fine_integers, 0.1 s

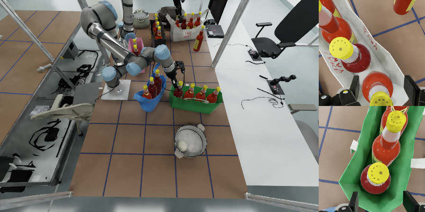R 545 -510 281, 37 5 -93, 14 -99 0, 66. L 639 494 279, 36 -13 -93, -35 -94 -1, 66. Camera 425 -1127 1007, 0 50 -86, 100 2 1
54479,-51037,28147,-30500,-2192,-5901,6588,63855,49361,27858,29727,-5435,5885,6552

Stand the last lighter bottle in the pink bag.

51746,-51484,32299,-30539,-1969,-5916,6643,66407,46844,31402,29576,-5614,5879,6613
